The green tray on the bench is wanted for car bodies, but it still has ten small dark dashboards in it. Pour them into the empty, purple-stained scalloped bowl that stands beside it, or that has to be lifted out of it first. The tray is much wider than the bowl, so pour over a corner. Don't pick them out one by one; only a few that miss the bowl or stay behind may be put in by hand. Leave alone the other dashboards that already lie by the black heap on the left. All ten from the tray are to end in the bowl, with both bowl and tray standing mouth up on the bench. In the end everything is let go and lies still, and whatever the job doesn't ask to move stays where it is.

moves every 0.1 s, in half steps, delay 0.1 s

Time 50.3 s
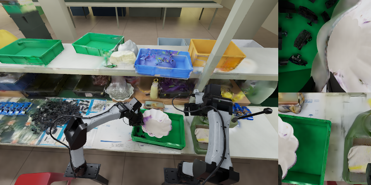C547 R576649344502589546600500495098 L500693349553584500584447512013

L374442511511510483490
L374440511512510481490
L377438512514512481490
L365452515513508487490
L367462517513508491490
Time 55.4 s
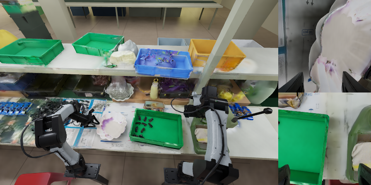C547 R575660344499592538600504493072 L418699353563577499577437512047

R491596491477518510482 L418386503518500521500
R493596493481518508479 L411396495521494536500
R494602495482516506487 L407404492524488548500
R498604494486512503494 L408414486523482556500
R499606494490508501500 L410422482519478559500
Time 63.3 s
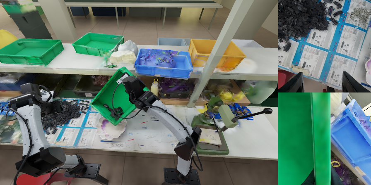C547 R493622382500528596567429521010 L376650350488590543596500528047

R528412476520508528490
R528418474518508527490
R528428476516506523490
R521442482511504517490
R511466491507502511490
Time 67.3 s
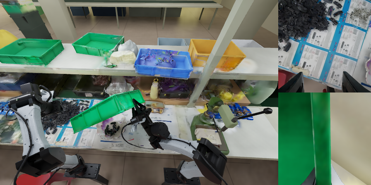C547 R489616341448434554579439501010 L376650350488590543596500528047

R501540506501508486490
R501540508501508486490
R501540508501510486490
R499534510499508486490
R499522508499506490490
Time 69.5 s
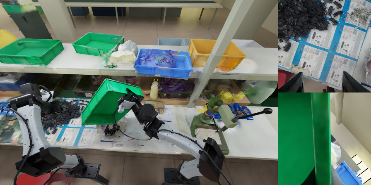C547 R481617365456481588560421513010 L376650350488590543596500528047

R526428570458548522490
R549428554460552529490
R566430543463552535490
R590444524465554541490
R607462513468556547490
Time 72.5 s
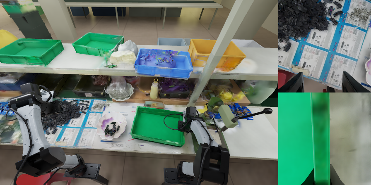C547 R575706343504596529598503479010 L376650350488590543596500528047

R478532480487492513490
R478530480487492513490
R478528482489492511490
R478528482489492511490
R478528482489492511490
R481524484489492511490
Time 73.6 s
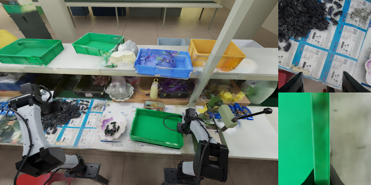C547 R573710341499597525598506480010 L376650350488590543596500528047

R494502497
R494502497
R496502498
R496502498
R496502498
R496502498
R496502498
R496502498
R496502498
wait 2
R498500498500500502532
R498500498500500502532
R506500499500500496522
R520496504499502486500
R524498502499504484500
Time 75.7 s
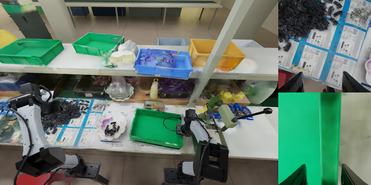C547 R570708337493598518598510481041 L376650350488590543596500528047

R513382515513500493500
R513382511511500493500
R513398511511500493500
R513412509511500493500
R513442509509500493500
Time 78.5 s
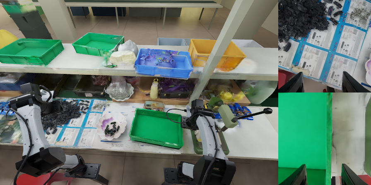C547 R572684337497597524598508481041 L376650350488589543596500528047

done
